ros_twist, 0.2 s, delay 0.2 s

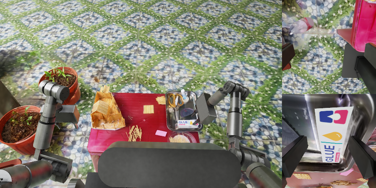R 575 -258 53, 0 34 -94, -100 -4 -1, 49. L 457 419 139, 0 1 -100, 2 -100 -1, 80. Camera -37 25 987, 65 2 -76, 3 -100 0

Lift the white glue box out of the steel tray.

right_twist: {linear: {x: -0.003, y: 0.001, z: -0.006}, angular: {x: 0.01, y: 0.04, z: 0.01}}
right_gripper: {position: 0.048}
left_twist: {linear: {x: 0.000, y: 0.000, z: 0.000}, angular: {x: 0.00, y: 0.00, z: 0.00}}
left_gripper: {position: 0.080}
